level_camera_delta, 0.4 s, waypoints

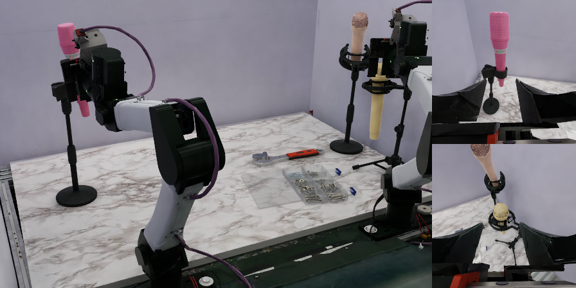R 469 339 1341, 6 9 99, 100 -1 -6, 84. L -309 316 1145, -48 -19 85, 88 -11 47, 68. Camera 671, 0 39 92, 100 0 0

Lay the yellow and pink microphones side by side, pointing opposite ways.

R501526558501500499499 L461492558500500500501
